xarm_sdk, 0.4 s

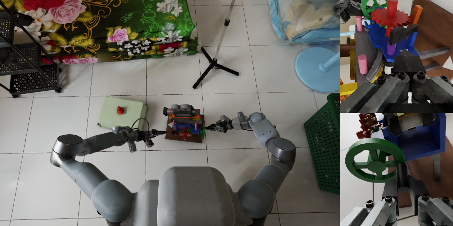R 427 -194 133, -3 88 -48, 96 -11 -27, 15. L 389 72 175, 21 -88 -42, -10 41 -91, 0. Camera 59 51 1515, 32 0 -95, 0 -100 0
right.set_servo_cartesian([426.7, -193.7, 133.3, -151.1, -56.6, 58.7])
right.set_gripper_position(122)
left.set_servo_cartesian([389.4, 72.5, 175.2, -114.9, 0.0, -166.6])
left.set_gripper_position(0)

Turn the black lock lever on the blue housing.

right.set_servo_cartesian([424.5, -193.6, 161.8, -151.5, -56.8, 59.2])
right.set_gripper_position(0)
left.set_servo_cartesian([389.6, 72.5, 175.2, -114.8, 0.0, -166.6])
